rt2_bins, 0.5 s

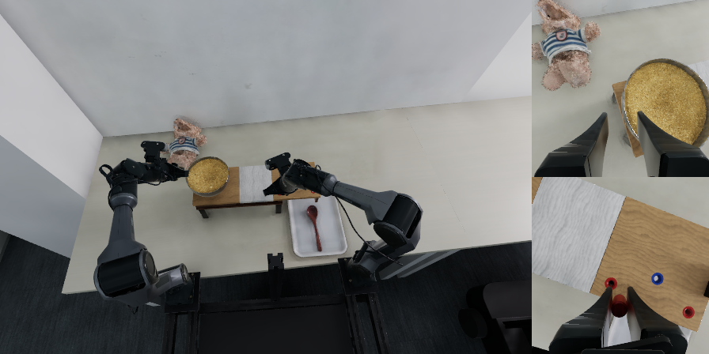R 259 -75 190, 35 9 -93, 30 -95 2, 14. L 321 274 256, 53 -30 -79, -29 -94 16, 29. Camera -185 5 1000, 52 -2 -86, -9 -100 -3

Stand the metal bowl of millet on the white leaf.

0 127 130 125 128 128 128 255 128 128 128 127 128 129 179
